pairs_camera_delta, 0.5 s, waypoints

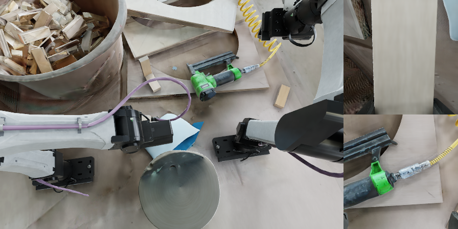R 291 -229 534, 0 -9 100, 100 -2 0, 69. L -138 26 610, -23 -19 95, -4 98 19, 34. Camera 697, 0 -35 -94

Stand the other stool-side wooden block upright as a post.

R: position x=+99 y=+80 z=+80 rotation rx=+0.4 ry=+6.6 rz=+15.4 grip=+1 | L: position x=+47 y=-121 z=+8 rotation rx=+5.1 ry=-28.2 rz=+41.3 grip=-12
